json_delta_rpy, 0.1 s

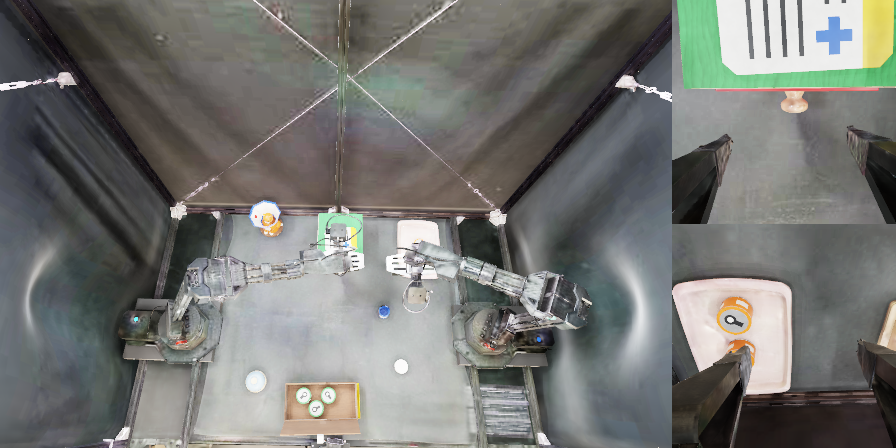R 162 -207 169, 11 0 -99, -1 100 0, 64. L 197 2 126, 36 0 -93, 4 -100 1, 72. Camera -212 17 1258, 43 -1 -90, 1 -100 1

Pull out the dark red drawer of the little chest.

{"left": {"position": {"x": 1.3, "y": -0.4, "z": -7.1}, "rotation": {"roll": -0.1, "pitch": 0.2, "yaw": -0.6}, "grip": 1.00}}
